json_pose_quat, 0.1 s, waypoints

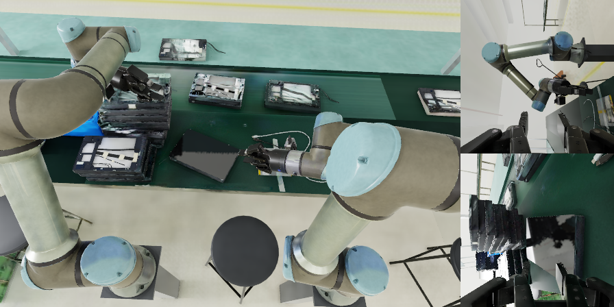R 367 -23 132, 36 81 -47, -19 -43 -88, 36. L 480 264 315, -41 -91 0, 0 0 -100, 40. Camera -110 32 927, 52 0 -85, 3 -100 2
{"right": {"position": [0.367, -0.023, 0.132], "rotation": [0.502, -0.840, 0.177, -0.108], "gripper": 0.036}, "left": {"position": [0.480, 0.264, 0.315], "rotation": [0.147, -0.149, -0.692, 0.691], "gripper": 0.040}}

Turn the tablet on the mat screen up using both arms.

{"done": true}
